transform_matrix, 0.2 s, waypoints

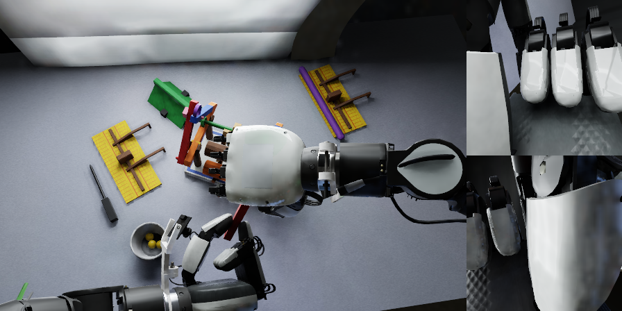R 328 8 210, -15 26 -96, -32 -93 -20, 23, tips 22 98 80, 27 52 86, 23 74 8, 40 72 -2, 58 70 -13. L 307 29 158, 82 -21 -53, -35 -92 -19, 10, tips 34 -89 67, 36 -57 74, 15 -76 6, 30 -74 -6, 46 -72 -18. Camera 166 40 744, 40 -2 -92, -6 -100 0
right matrix: 0.937 -0.318 -0.147 0.328 -0.274 -0.927 0.257 0.008 -0.218 -0.200 -0.955 0.210; gripper: 0.023; thumb: 0.022 0.098 0.080; index: 0.027 0.052 0.086; middle: 0.023 0.074 0.008; ring: 0.040 0.072 -0.002; little: 0.058 0.070 -0.013
left matrix: 0.444 -0.351 0.824 0.307 -0.339 -0.918 -0.208 0.029 0.829 -0.187 -0.527 0.158; gripper: 0.010; thumb: 0.034 -0.089 0.067; index: 0.036 -0.057 0.074; middle: 0.015 -0.076 0.006; ring: 0.030 -0.074 -0.006; little: 0.046 -0.072 -0.018

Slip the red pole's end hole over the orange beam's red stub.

right matrix: 0.935 -0.319 -0.154 0.328 -0.272 -0.925 0.264 0.009 -0.226 -0.206 -0.952 0.210; gripper: 0.000; thumb: 0.023 0.091 0.078; index: 0.027 0.058 0.083
left matrix: 0.445 -0.350 0.824 0.307 -0.339 -0.918 -0.207 0.029 0.829 -0.187 -0.527 0.158; gripper: 0.000
